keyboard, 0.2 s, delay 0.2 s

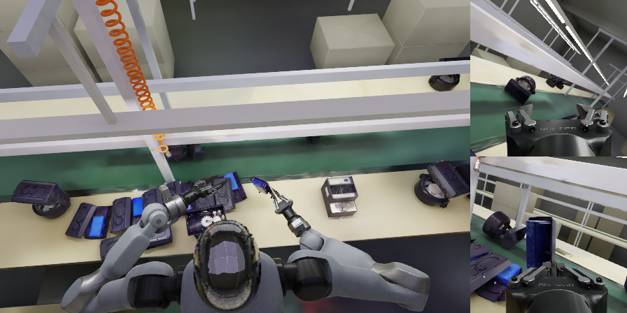R 149 1194 533, -47 13 87, 82 -28 49, 9. L -73 1017 506, 80 10 59, 51 -62 -59, 77. Camera 1390, -1 86 51, 100 2 0

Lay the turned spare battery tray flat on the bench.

R> d9 r3 w11 k8 e2 j8 x9 L> d37 r8 w17 i1 q1 j3 x1
